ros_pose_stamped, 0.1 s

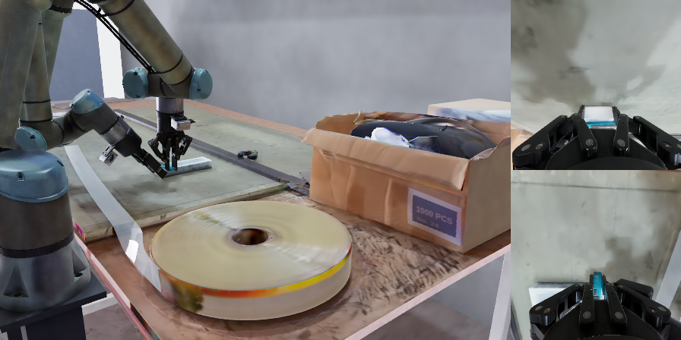R 442 132 47, 0 12 -99, -100 1 0, 19. L 425 188 17, 65 0 -76, 0 100 0, 60. Camera -106 -1026 422, 57 77 -30, 80 -60 0
right_pose: {position: {x: 0.4416, y: 0.1318, z: 0.0475}, orientation: {x: -0.704, y: 0.708, z: 0.042, w: 0.043}}
right_gripper: {position: 0.0187}
left_pose: {position: {x: 0.4251, y: 0.1877, z: 0.0172}, orientation: {x: -0.001, y: 0.939, z: 0.001, w: 0.344}}
left_gripper: {position: 0.0601}

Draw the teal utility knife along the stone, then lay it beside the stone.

right_pose: {position: {x: 0.4416, y: 0.1318, z: 0.0473}, orientation: {x: -0.704, y: 0.708, z: 0.036, w: 0.039}}
right_gripper: {position: 0.0000}
left_pose: {position: {x: 0.4249, y: 0.1879, z: 0.0171}, orientation: {x: -0.001, y: 0.939, z: 0.002, w: 0.344}}
left_gripper: {position: 0.0194}
